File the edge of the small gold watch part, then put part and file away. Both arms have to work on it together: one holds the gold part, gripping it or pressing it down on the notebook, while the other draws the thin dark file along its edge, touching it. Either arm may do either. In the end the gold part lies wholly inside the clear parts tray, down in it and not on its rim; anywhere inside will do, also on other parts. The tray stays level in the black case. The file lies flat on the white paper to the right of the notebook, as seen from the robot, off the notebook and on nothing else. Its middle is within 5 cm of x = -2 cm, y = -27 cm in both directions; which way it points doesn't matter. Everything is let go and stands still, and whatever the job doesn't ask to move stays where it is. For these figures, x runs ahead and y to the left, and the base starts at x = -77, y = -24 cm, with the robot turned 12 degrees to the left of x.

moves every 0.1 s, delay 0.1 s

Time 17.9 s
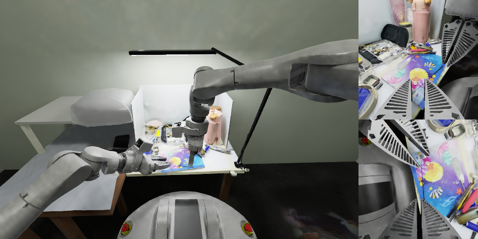C530 R512629371492600502515499599008e578525326 L485632377560557556569498427033e392576258 E500530

hold
hold
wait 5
L501501504500500500481
L502502507501499500481
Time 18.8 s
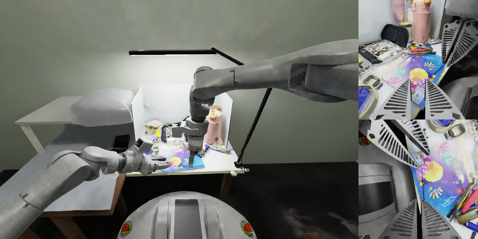C530 R512629371492600502515499599008e578525326 L485632377560557556569498427024e393576258 E500530

L503504508501499500492
L503505509501499500500
L501504509502498500500
L500502507
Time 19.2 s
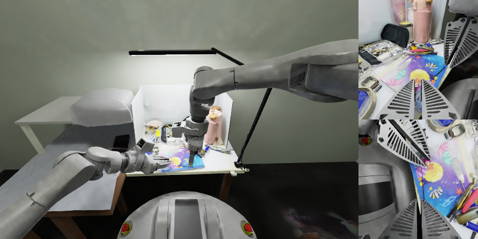C530 R512629371492600502515499599008e578525326 L486633380560556557570499428015e394577259 E500530

L501505503
L500507502
L499506502
L499505502
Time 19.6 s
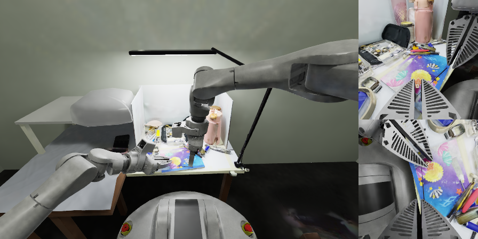C530 R512629371492600502515499599008e578525326 L486635381559556558570499429015e395578260 E500530

L500505501
L500504500
L499502500
L499502500
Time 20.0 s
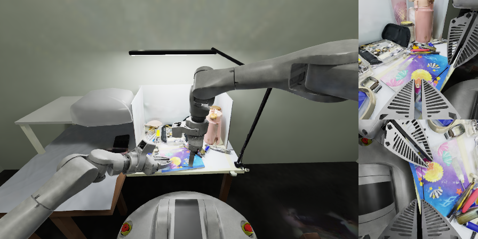C530 R512629371492600502515499599008e578525326 L486635381559556558570499429015e395578260 E500530

L499502501
L499502501
hold
hold
hold
hold
L500501500
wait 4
L500502500
L500502500
hold
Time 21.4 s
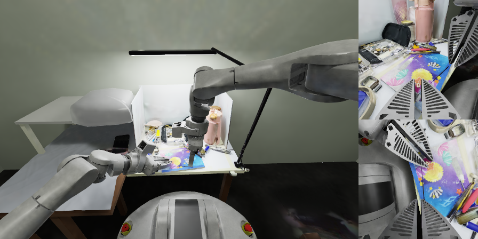C530 R512629371492600502515499599008e578525326 L486636381559556558570499429015e395578260 E500530

hold
hold
hold
L500501499499500500485
L500501499499500500485
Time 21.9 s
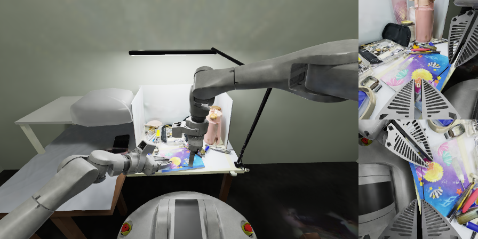C530 R512629371492600502515499599008e578525326 L486636381559556558570499429003e395578260 E500530

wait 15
L499499500
L499497500
L499493499
L500490499
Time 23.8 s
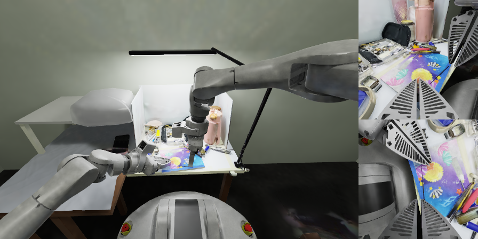C530 R512629371492600502515499599008e578525326 L486636381559557558570499429003e394578260 E500530

L499488495501504500497
L496489492501507500497
L496491490500507500497
L496495491500505500497
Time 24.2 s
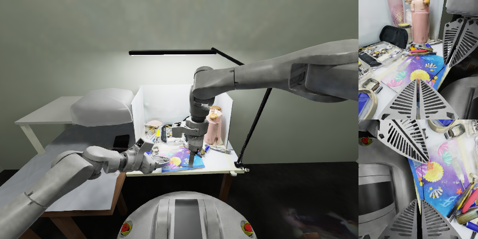C530 R512629371492600502515499599008e578525326 L485632378563556554565500424003e392575259 E500530

L497496493500504499497
L498497494500504499497
L498497495500504500497
L498496495500503500497
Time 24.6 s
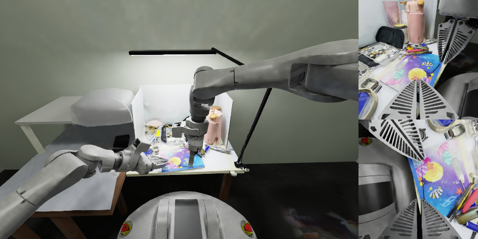C530 R512629371492600502515499599008e578525326 L484632375566556550561499421003e390572259 E500530

L498495495500503500497
L499496495500503499497
L500497497
L500498499
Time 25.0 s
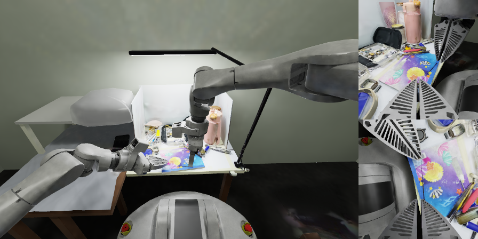C530 R512629371492600502515499599008e578525326 L483631374567556549559500419003e389570258 E500530

L501498499
L501497499
L501497500
L501498500
hold
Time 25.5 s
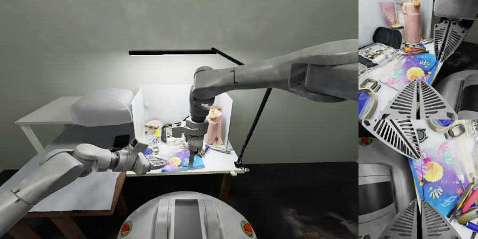C530 R512629371492600502515499599008e578525326 L483631374567556548559499419003e388570258 E500530

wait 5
R499502502500499499500
R498504504500498498500
R495507508500496497500
R493508510500495496500
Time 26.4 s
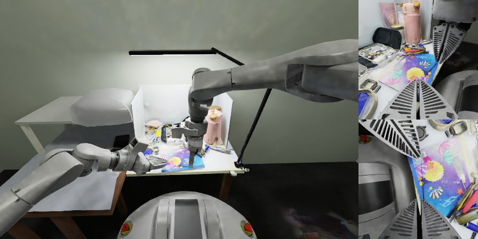C530 R512631372495600501513500599008e575525327 L483630374568556548559499419003e388570258 E500530

R492506508500496497500e478494503
R493506506500497498500e484495502
R493504505
R495505503500498499500
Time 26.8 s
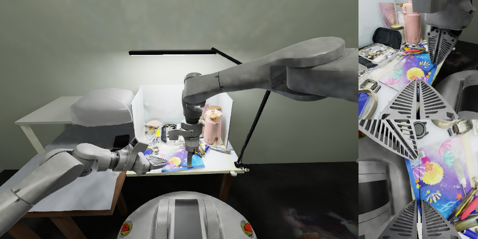C530 R511634374498600500509500600008e569524327 L483630374568556548559499419003e388570258 E500530

R498505502
R498506501
R499507501
R499505500
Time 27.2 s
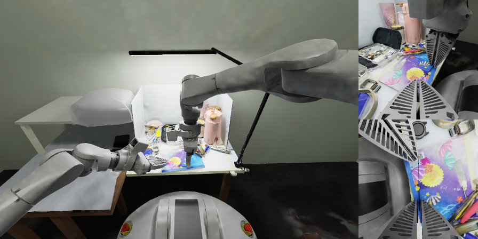C530 R510636374499600500509500600008e567525327 L483630374568556548559499419003e388570258 E500530

R499504501
R499504501
R500503502
R500502502e499496500
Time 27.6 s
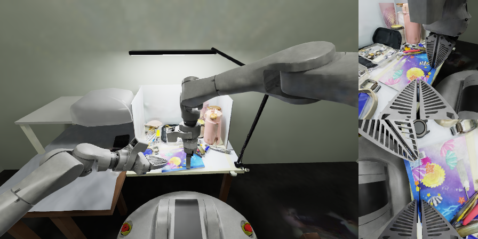C530 R510637374499600500509500600008e567526327 L483630374568556548559499419003e388570258 E500530

R500502502e499495500
R497500502
R498500502
R498500501
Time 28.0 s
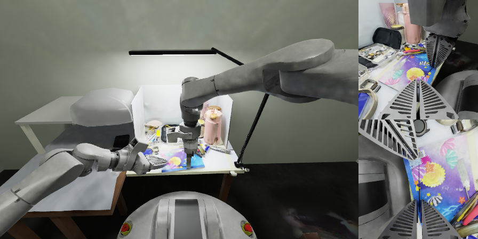C530 R510637374500600500508500600008e566525327 L483630374568556548559499419003e388570258 E500530

hold
hold
hold
R500501500
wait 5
R500502500
hold
hold
hold
hold
R500501500500500500495
R500501500500500500495
hold
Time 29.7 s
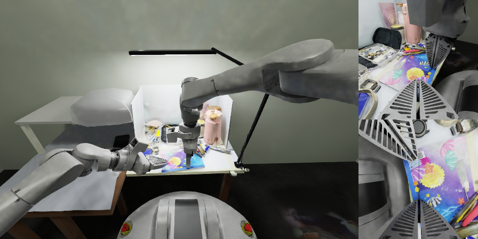C530 R510637375499600501508500600002e567525327 L483630374568556548559499419003e388570258 E500530

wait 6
R500499499
R500497499500501502500
R500493499500503503500
R500490499500505503500
R500491500501509502500
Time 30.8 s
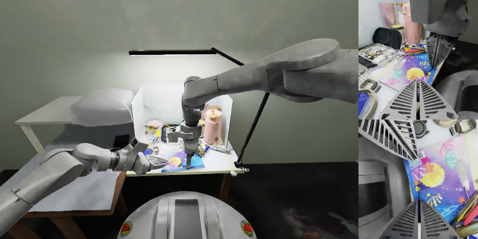C530 R510636374497600501511500599002e569525327 L483630374568556548559499419003e388570258 E500530

R500494499501513502500
R502498496500515501500
R503499494499516501500e501504500
R503500494499516501500e502502500
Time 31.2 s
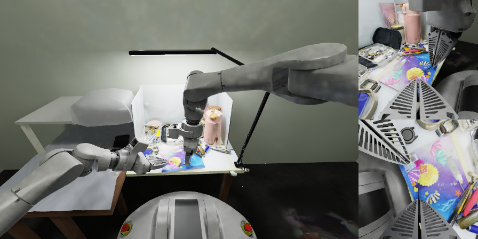C530 R509635373494600502531500595002e570527327 L483630374568556548559499419003e388570258 E500530

R504498499501515500500
R502497498501515501500
R504500495500515501500
R505501496499515500500e506497500
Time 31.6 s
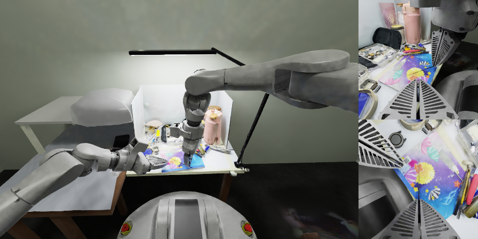C530 R510634372494600505550499586002e572529327 L483630374568556548559499419003e388570258 E500530

R504500496499515500500e507488500
R500493505502515501500
R500494503502515501500
R502499500501514500500
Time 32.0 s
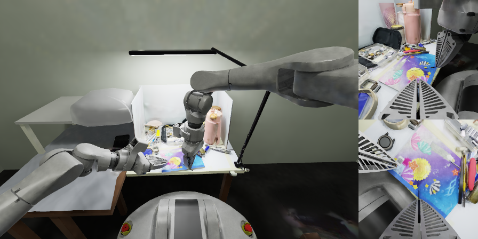C530 R511634370494600505568500573002e574528327 L483630374568556548559499419003e388570258 E500530

R501500500500514500500e503489500
R501502500498512499500e495491501
R499501503498510498500
R499503502498506497500
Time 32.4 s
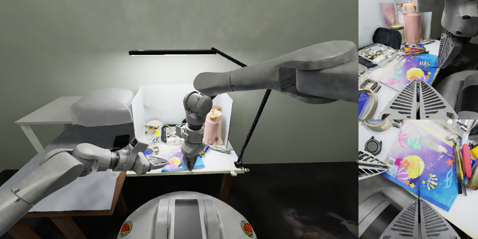C530 R511635369497600503580500560002e574526327 L483630374568556548559499419003e388570258 E500530

R498504501498503498500
R499504498
R500503498
R500501498499500499515
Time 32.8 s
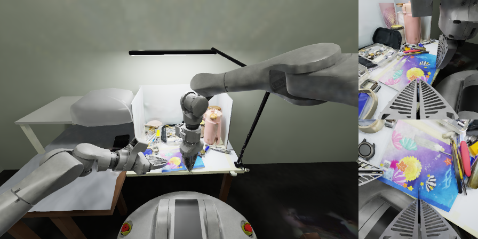C530 R511637370499600502582500557002e570526327 L483630374568556548559499419003e388570258 E500530

R500501498499499499515e496496501
R500500497499499500511
hold
hold
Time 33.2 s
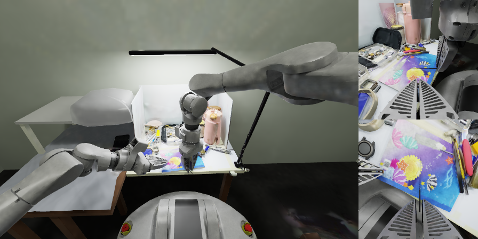C530 R511637369499600501582500557015e570526327 L483630374568556548559499419003e388570258 E500530

hold
hold
R500499500503500502500
R500499500506500504500
R501498500511500508500
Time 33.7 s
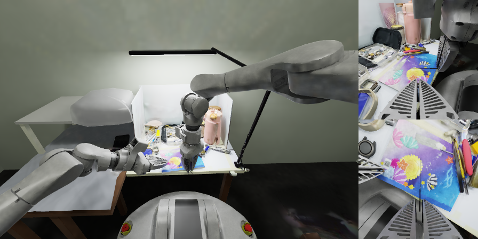C530 R511637369497600505582499558015e576525326 L483630374568556548559499419003e388570258 E500530

R501498500515500511500
R501497499516501512500
R501496499515501512500
R502498497514501512500
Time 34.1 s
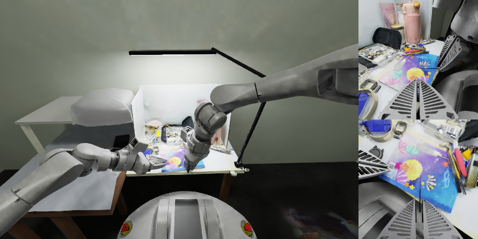C530 R511636369482594528581499559015e597526318 L483630374568556548559499419003e388570258 E500530

R504500495514502512500
R503502495514502512500
R502505495514501512500
R502506495514501511500
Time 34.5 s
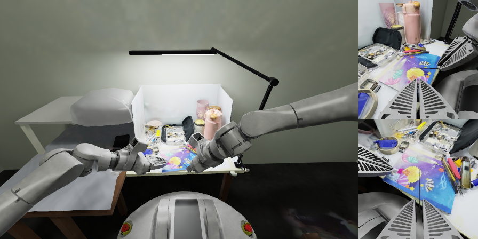C530 R512636369467581548581498558015e613534306 L483630374568556548559499419003e388570258 E500530

R502507494513501511500
R502506494507501508500e516522473
R502507494504501506500e510517479
R500504498506501505500
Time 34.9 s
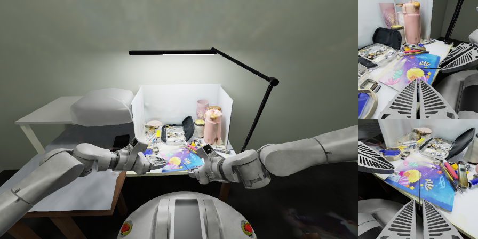C530 R512637368459569559582499558015e621542294 L483630374568556548559499419003e388570258 E500530

R500505496503501504500
R501504496
R500501498
R499501498
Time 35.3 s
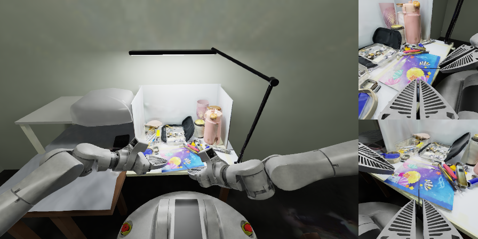C530 R512638368458566562582500557015e622545291 L483630374568556548559499419003e388570258 E500530

hold
hold
R499501499500500500485
R500501500500500500485
hold
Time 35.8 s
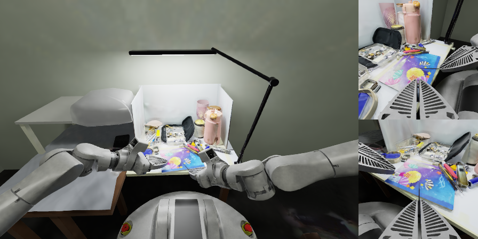C530 R512638367457566562582500557002e622545291 L483630374568556548559499419003e388570258 E500530

hold
hold
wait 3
L507501499
L513502499
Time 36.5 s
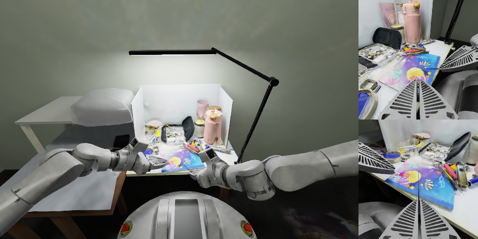C530 R512638367457566562582500557002e622545291 L484630374568556548559499419003e389571259 E500530

R500498500 L525504499
R500497500 L533504500500500501497
R500498500 L522501501
R503499496 L521499502
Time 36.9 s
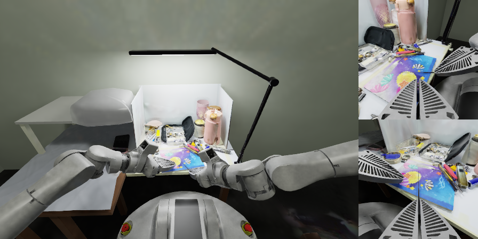C530 R512638368457566562582500557002e623545290 L494632373568556548558499419003e392575262 E500530

R505500492 L528504501
R504499495 L522501500
R508499490 L513501502
R512499485 L510504502
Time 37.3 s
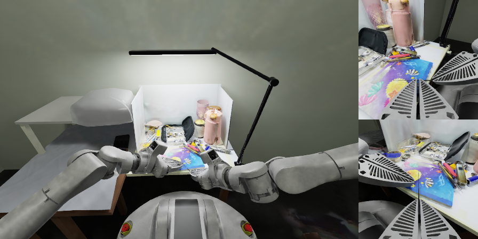C530 R514638364457566562582500557002e624544287 L502633373568556548558499419003e396578265 E500530

R510499489 L508504501
R508498491 L502504502
R507499490 L500505502
R507499490 L500505502
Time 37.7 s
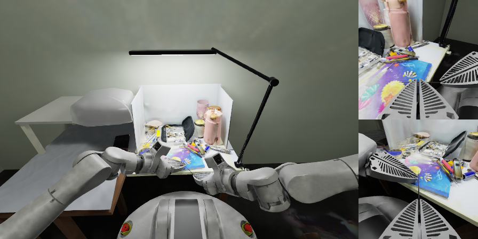C530 R518638359457566562582500557002e627544282 L504635373568556548558499419003e397579266 E500530

R506499492 L501503502
R505499495 L501503502
R504499496 L500502502
R503499496 L500502501
